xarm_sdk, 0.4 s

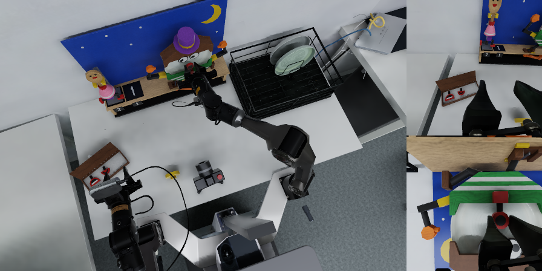R 508 -37 259, 93 6 -36, -6 100 2, 29. L 214 306 264, 89 4 -46, 4 -100 -1, 53. Camera 23 72 1080, 26 -8 -96, -32 -95 0
right.set_servo_cartesian([508.0, -37.1, 259.1, 177.2, 69.2, -179.1])
right.set_gripper_position(239)
left.set_servo_cartesian([214.0, 306.2, 263.6, -178.1, -62.7, 0.8])
left.set_gripper_position(442)

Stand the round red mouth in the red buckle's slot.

right.set_servo_cartesian([507.4, -37.3, 254.3, 176.4, 68.8, -179.9])
right.set_gripper_position(0)
left.set_servo_cartesian([214.0, 306.2, 263.4, -178.0, -62.7, 0.7])
left.set_gripper_position(445)
